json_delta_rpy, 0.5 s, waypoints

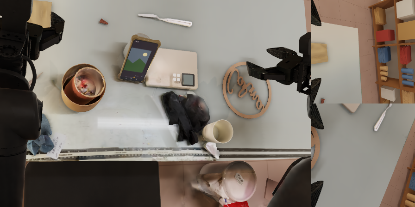R 438 -426 78, 54 29 -79, 48 -88 0, 95. L 486 240 169, 80 -9 -59, -13 -99 -2, 95. Camera 150 200 866, 15 -34 -93, -5 -94 33

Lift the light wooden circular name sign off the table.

{"right": {"position": {"x": -37.4, "y": -77.5, "z": -17.4}, "rotation": {"roll": -3.5, "pitch": 7.1, "yaw": 1.1}}}
